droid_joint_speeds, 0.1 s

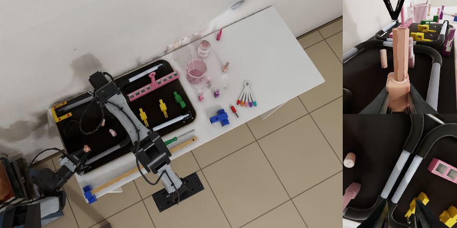R joints 10 116 105 -72 2 -17, 410 -182 125, 12 -1 -99, 45 -89 6, 32. L joints -21 107 24 68 43 15, 314 10 83, 42 -89 -19, -91 -41 -9, 19. Camera 15 -224 1249, 23 -12 -97, -45 -89 0

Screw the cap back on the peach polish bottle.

[0.30, 0.23, 0.27, -0.16, -0.01, 0.07, 0.67, 0.00, 0.00, 0.00, 0.00, 0.00, 0.00, 0.90]
